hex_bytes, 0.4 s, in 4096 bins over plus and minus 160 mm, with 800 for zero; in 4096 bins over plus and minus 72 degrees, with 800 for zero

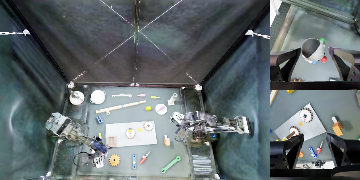R 276 987 248, -35 93 6, 81 34 -48, 46. L -269 1182 47, -49 86 -15, -33 -2 95, 61. Camera 1256, 2 90 45, 100 -2 0

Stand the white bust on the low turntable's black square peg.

8008008008008008003C080E7FB80D8107F8800A7E
